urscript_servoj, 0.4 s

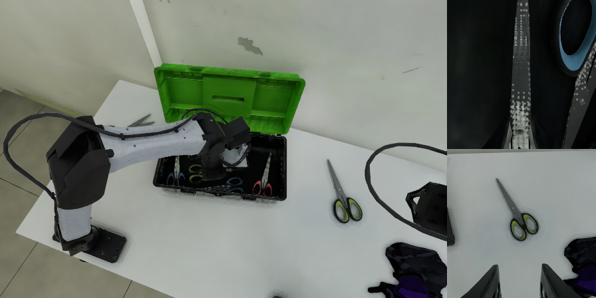R joints -14 76 98 -85 -6 -11, 268 -357 316, 47 0 -88, -1 -100 0, 32. L joints -42 120 89 -59 0 20, 294 45 36, 0 -1 -100, -88 -47 0, 15. Camera 78 -60 718, 40 13 -91, 32 -95 0
servoj([-0.2367, 1.3288, 1.7118, -1.4767, -0.1042, -0.1953]) # right
rq_move(173) # right
servoj([-0.7369, 2.1008, 1.5613, -1.0253, 0.0012, 0.3502]) # left
rq_move(216) # left

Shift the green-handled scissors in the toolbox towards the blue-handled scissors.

rq_move(175) # right
servoj([-0.7427, 2.1264, 1.5156, -0.9613, 0.0070, 0.3707]) # left
rq_move(255) # left
